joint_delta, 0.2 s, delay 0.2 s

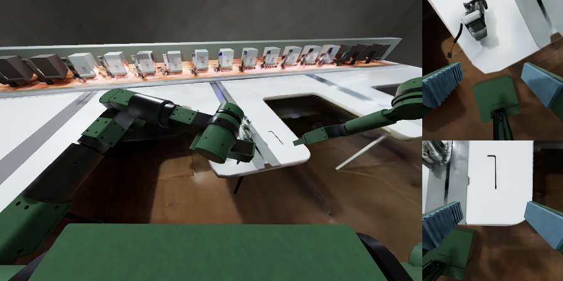R joints 40 27 -31 -117 89 64 41, 512 -432 892, 47 10 -88, 22 -98 0, 86. L joints -13 106 -9 -100 -84 97 -100, 417 -64 891, 33 -10 -94, -28 -96 1, 86. Torso joints 547. Base. Head 0 46. Camera 138 -1 1283, 69 0 -72, 0 -100 0

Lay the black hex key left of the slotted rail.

R500500500500500500500499 B520502500 E500499
